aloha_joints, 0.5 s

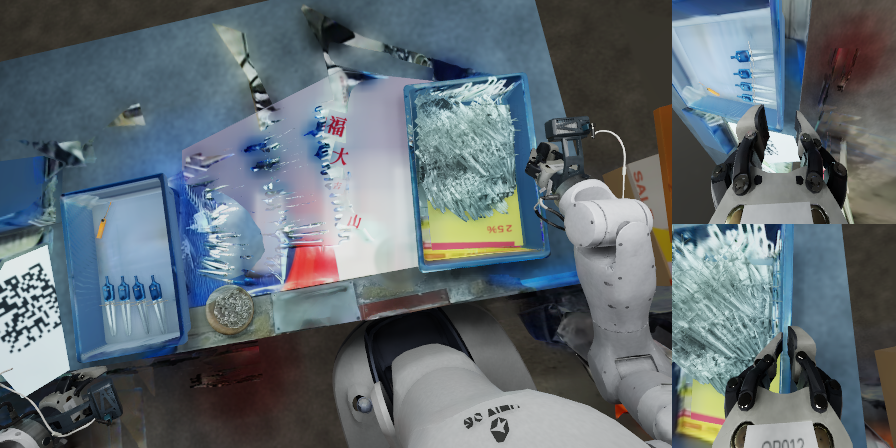R joints -93 -72 97 -120 -75 17 72, 465 -335 80, 72 -11 -69, -24 -97 -10, 4. L joints 120 18 -65 -60 92 -15 55, 314 672 144, 33 -21 -92, -93 11 -36, 36. Camera 347 83 896, 14 4 -99, -32 -94 -9
[2.092, 0.307, -1.141, -1.050, 1.600, -0.269, 0.967, 0.28, -1.630, -1.256, 1.699, -2.088, -1.309, 0.302, 1.255, 0.03]

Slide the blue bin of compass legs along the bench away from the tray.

[2.092, 0.307, -1.141, -1.050, 1.600, -0.269, 0.967, 0.28, -1.673, -1.216, 1.764, -2.105, -1.257, 0.279, 1.253, 0.00]
